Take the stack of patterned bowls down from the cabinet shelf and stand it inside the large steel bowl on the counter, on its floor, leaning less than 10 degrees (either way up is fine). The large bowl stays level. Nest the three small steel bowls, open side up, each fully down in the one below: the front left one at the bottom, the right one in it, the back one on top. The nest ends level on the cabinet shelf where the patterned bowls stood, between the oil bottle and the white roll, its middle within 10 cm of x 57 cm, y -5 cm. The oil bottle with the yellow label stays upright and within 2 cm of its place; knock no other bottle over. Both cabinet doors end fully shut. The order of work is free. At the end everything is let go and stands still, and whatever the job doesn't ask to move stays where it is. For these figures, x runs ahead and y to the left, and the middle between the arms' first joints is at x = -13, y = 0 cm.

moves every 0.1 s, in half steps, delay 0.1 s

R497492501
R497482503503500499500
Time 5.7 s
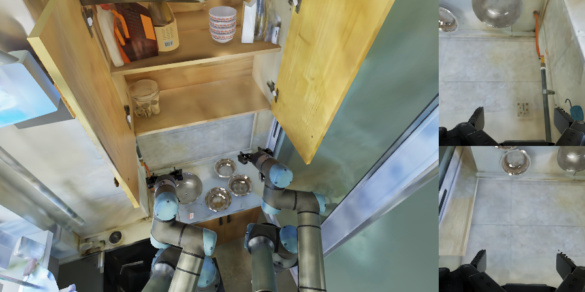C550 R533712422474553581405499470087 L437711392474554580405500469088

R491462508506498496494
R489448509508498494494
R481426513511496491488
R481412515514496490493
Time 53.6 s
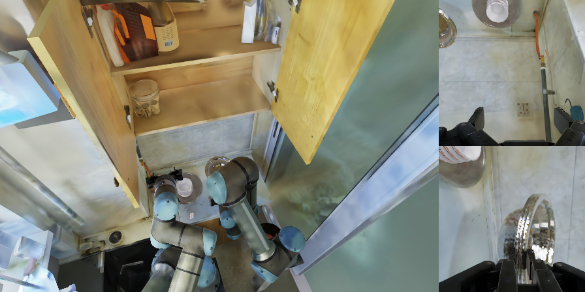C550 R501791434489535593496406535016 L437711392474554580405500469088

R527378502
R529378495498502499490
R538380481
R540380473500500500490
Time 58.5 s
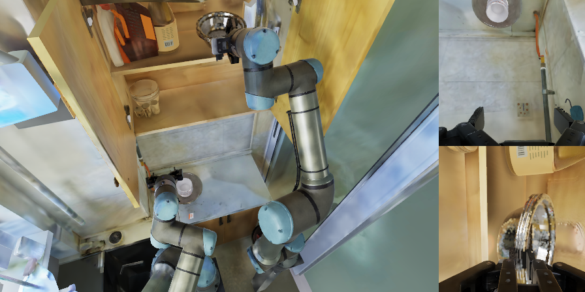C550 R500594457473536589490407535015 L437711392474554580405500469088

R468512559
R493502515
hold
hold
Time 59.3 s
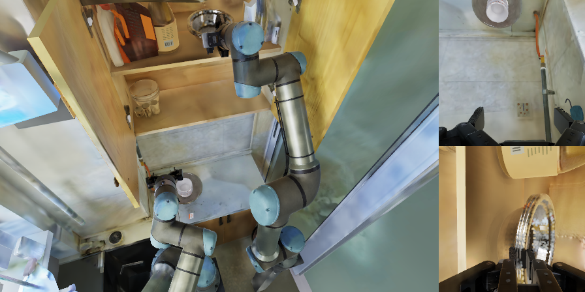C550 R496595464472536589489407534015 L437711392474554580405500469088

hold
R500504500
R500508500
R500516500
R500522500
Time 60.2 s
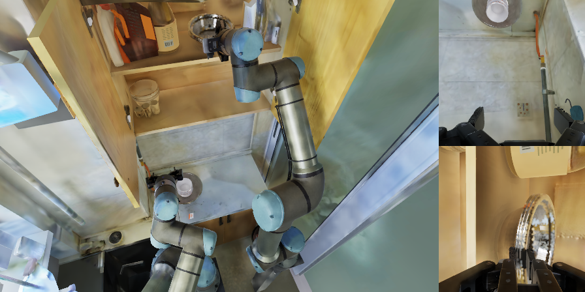C550 R496600464472536589489407534015 L437711392474554580405500469088

R500498500500500500525
R499502502498500499515
R499506502
hold
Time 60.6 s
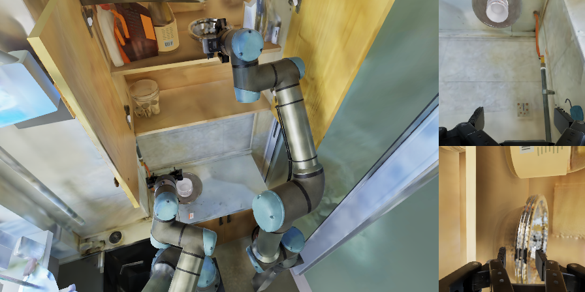C550 R496599464472536589489407534040 L437711392474554580405500469088

R504494489
R507486479
R514472458
R516464444
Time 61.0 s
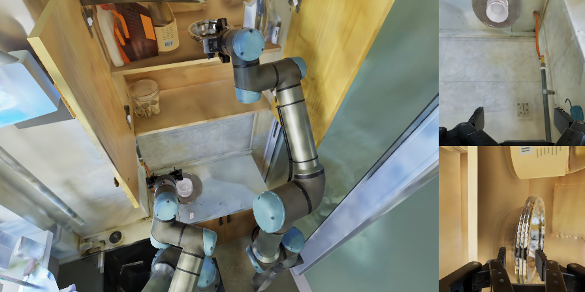C550 R497597461472536589489407534040 L437711392474554580405500469088

R515468448
R512476462
R506490481
R503494490
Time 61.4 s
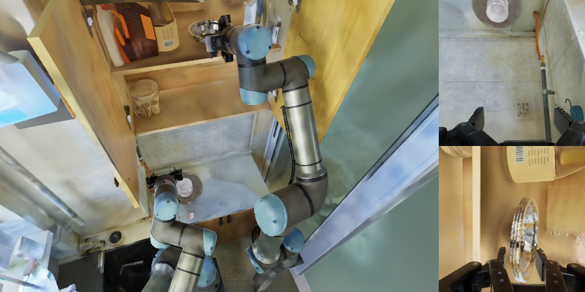C550 R499592453472536589489407534040 L437711392474554580405500469088

hold
hold
hold
hold
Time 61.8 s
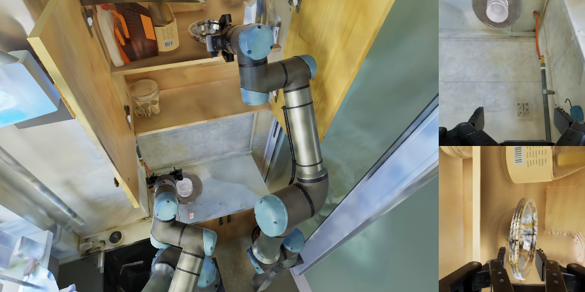C550 R499592452472536589489407534040 L437711392474554580405500469088

R501504503
R505512504499502502500
R513524506497506501500
R521536507497512503500
R529548507496516501500
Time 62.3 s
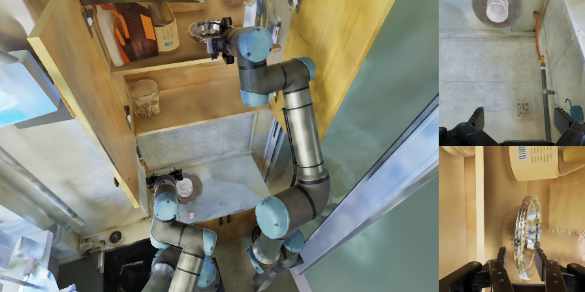C550 R501596454475537589491407536040 L437711392474554580405500469088

R535562507495520503500
R542574505493522502500
R547588503493524502500
R554600496494526500500
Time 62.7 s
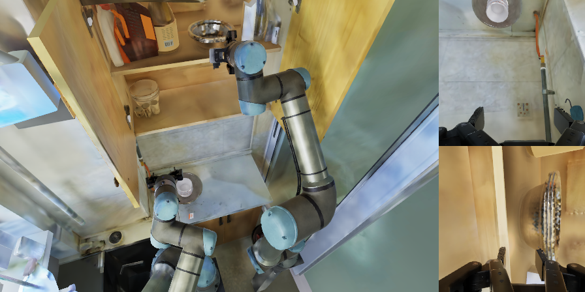C550 R508610455487541590497409541040 L437711392474554580405500469088

R559614492496528501500
R568624486496532501500
R573634477496532501500
R578640468497532501500
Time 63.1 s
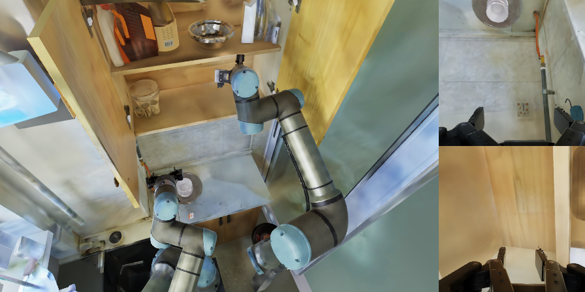C550 R520633454504544590506410544040 L437711392474554580405500469088

R581648459498532499500
R583652451500534500500
R586654444501534498500
R587654438503532497500
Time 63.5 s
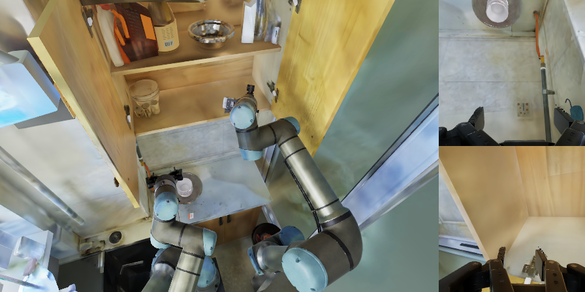C550 R535662445523545586515411542040 L437711392474554580405500469088

R587652432503530497500
R585648427503530497500
R583640424506528496500
R579634425506526496500
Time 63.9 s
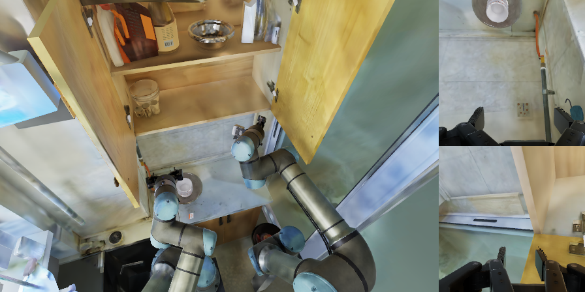C550 R551689432541542581520409537040 L437711392474554580405500469088

R575624425506522496500
R567612429506520496500
R559596435506518496500
R550582443506516496500
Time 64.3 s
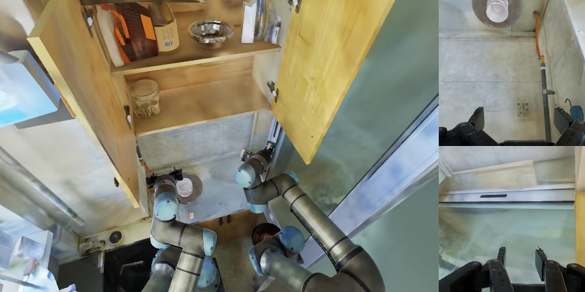C550 R564711419553538576522408531040 L437711392474554580405500469088

R541564452505512497500
R531548464503508497500
R519528479
R509512490
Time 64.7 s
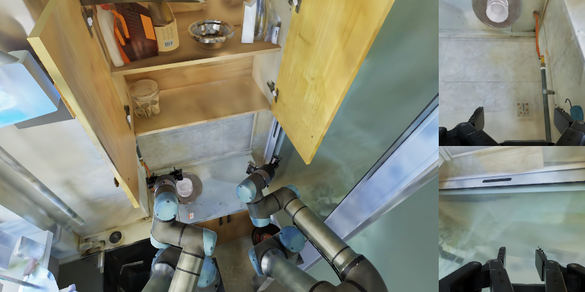C550 R570721412558536573522407528040 L437711392474554580405500469088

hold
hold
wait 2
R503500505503500499500 L496502499501502504500
R506500508505500497500 L494504500501506509500
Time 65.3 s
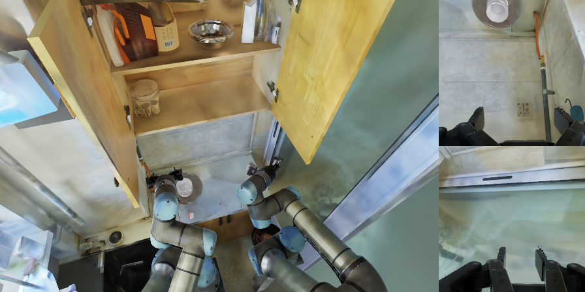C550 R571721412558535573522406528040 L437711392474554580405500469088

R516500516506500496509 L486510498505512518500
R521502519508498494509 L482514498507516523500
R519502519506498494508 L484514499506512521500
R517502518506498494508 L484512499504512520500
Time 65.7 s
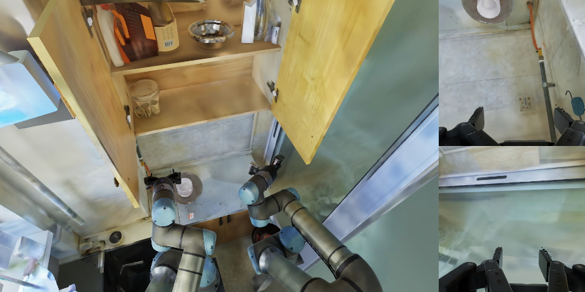C550 R574721415558530576518404523049 L434713391474547584403489477088

R519500521506500494508 L485514499505514525500
R519502521508498494507 L482516498505514525500
R519504521508498494508 L484516499507512525500
R520502521509498492507 L482516498507512525500
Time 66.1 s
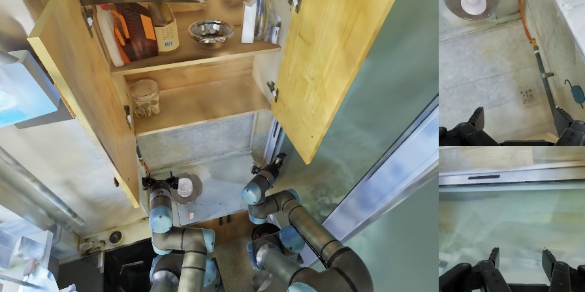C550 R577721418559524577515403519057 L431715391475541588404476484088

R520502521508500494507 L484514499507512525500
R520502521508498494507 L482514498505512525500
R520502521508498494507 L481514500506512527500
R520502521507498492507 L482516498504510527500
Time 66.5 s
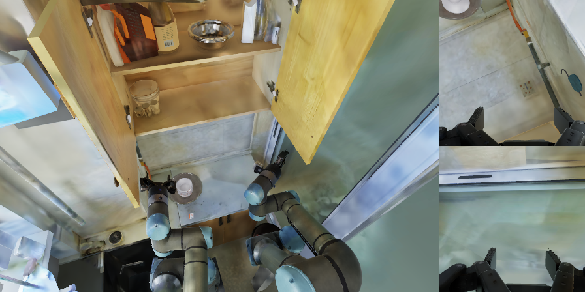C550 R581722422559517579511401513071 L428717391475533591409460490088

R519502521508498494508 L482516498506510527500
R520502521508498494508 L482516498506510527500
R519502519508498494508 L482516498507510525500
R521500519506498494506 L484514499507508525500
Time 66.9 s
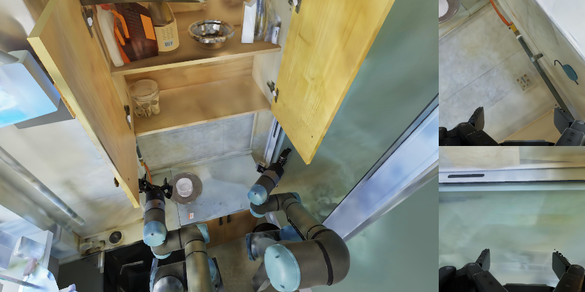C550 R584722426558510581506401508079 L425719391476525594417445493088

R520500521508498494506 L482514498506508527500
R520500521508500494506 L482516498506508527500
R519498521508500494500 L482510498507508525500
R521494519508498494500 L482506498506506527500
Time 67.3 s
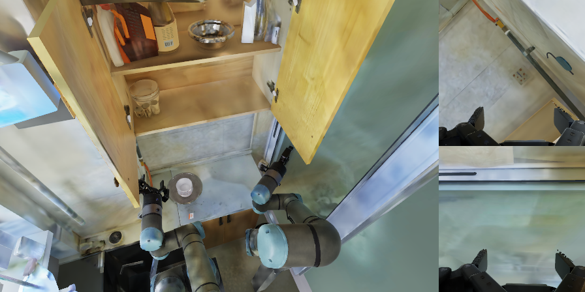C550 R588722430558504581503400503085 L421721390478516596427432495088

R521494519508498494500 L482502498507506525500
R521492519508498494500 L482498496506506527500
R520492521508498494500 L482494498508506528500
R520490521508498494500 L482490498508504528500
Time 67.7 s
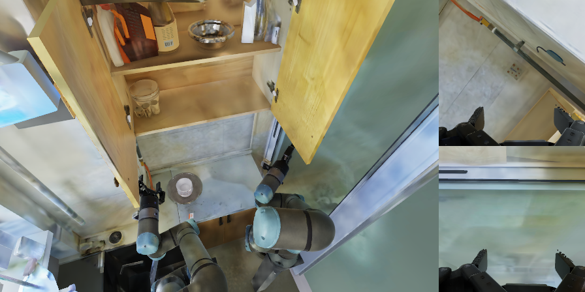C550 R592720434557498582499400498085 L418721390479508597439421494088

R519492521508498494500 L482490498508504526500
R520490521509498492500 L480490498508504528500
R520490521508498494500 L482492498508504528500
R520490521508500494500 L482492498508502528500
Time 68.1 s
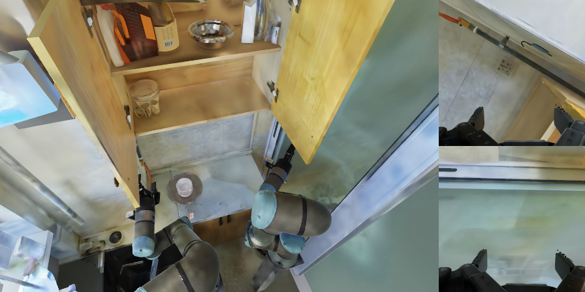C550 R595719437555491583495400492085 L414719389481500598454412491088

R520488521510500495500 L482490498508502528500
R519490519508498494500 L482490498508502526500
R521490519508498494500 L482490498508502526500
R520490521508498494500 L482490498510500528500
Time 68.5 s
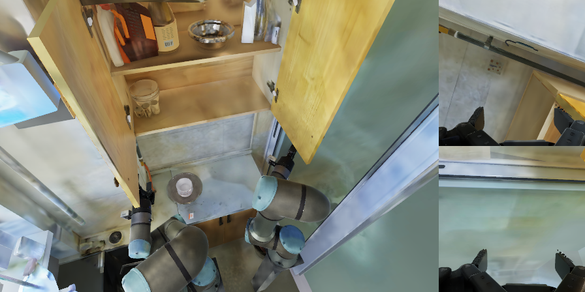C550 R599717441554485583492401487085 L411718389483491598469406487088

R520490521510498495500 L482490498508500528500
R519488521508498494500 L482492498510498526500
R519486519508498494500 L480490498510498526500
R519486519508498494500 L482492498510498526500
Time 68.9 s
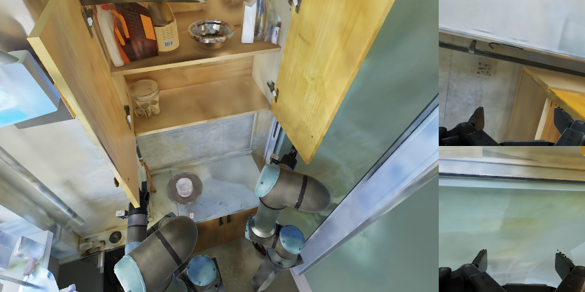C550 R602715445553478582489402481085 L408716389485482597486403480088

R516468516508498496500 L482480498508498526500
R513448513505500497500 L482470498508498526500
R506422506 L485444499506498519500
R502414501 L492428499503498511500
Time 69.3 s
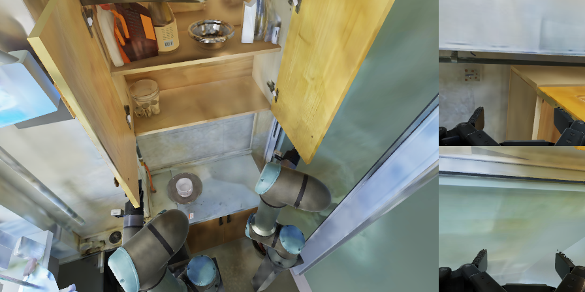C550 R605707447552475582487403478085 L404711388487475596502403475088

R493428496 L500420500
R485448493 L504426499
R478476491501498498500 L510452501
R475488488 L514472502
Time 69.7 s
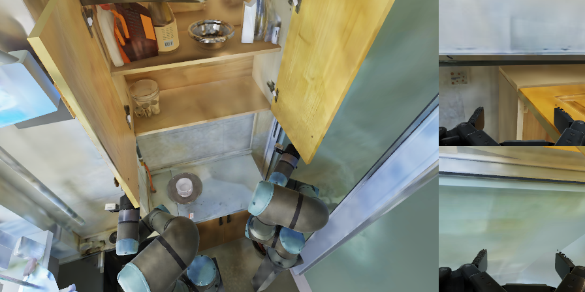C550 R603696446552474582487403478085 L405698388487475596504403475088

R471500484 L515490505
R478500489 L511494504
R478498489502498501500 L511498504
R478500489500496500500 L513498504
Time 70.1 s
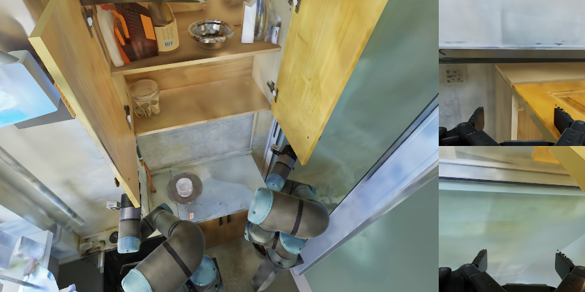C550 R598696444551474582486404477085 L407696389487475596504403475088

R471500484 L517500506
R471500484500496500500 L517500506
R469500486 L517500506
R471498484500496500500 L517500506
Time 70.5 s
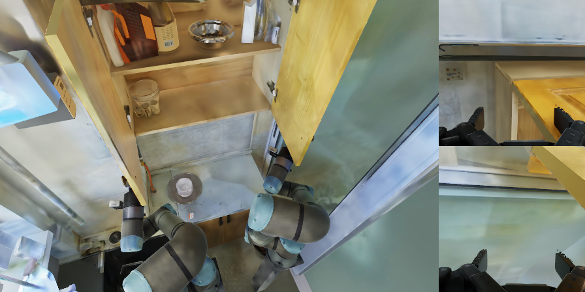C550 R593696441549474583487404477085 L410696390487475596504403475088

R478498489 L511500504
R480498491500496500500 L513500504
R473500493 L515500507
R468500490500496500500 L520500509
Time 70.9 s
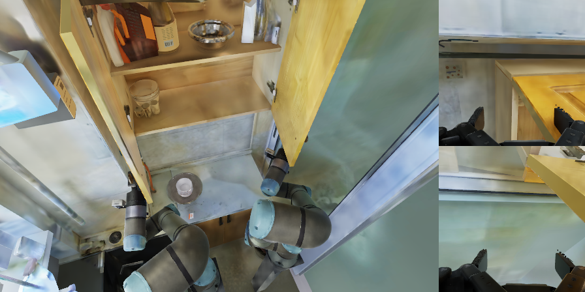C550 R589696440547474584488403477085 L413696391487475596504403475088

R468500490500496500500 L518500508
R470500490 L518500508
R468500490500496500500 L518500510
R470498490500496500500 L518500510
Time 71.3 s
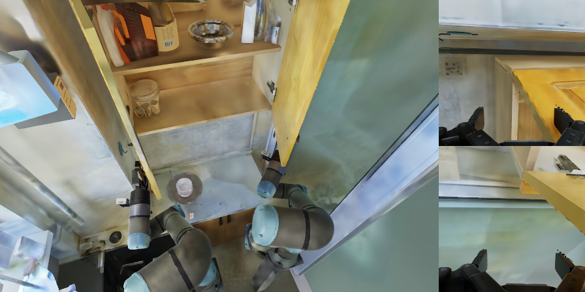C550 R583696438545474585488403477085 L416696393487475596504403475088

R470498490500494500500 L520500509
R480500496 L513500504
R480500498 L513500506
R475500498500498500500 L513500511
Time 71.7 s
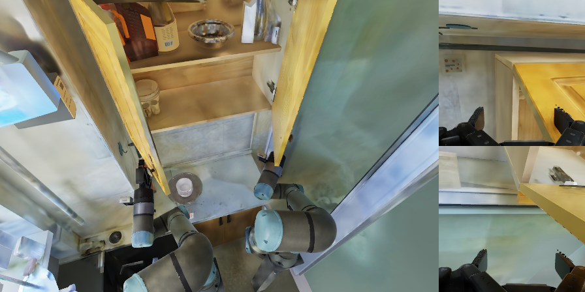C550 R579696436543474587489403477085 L418696394487475596504403475088

R467498498 L518500514
R467498498502496501500 L518500514
R466498500 L517500514
R466500500500496500500 L518500514
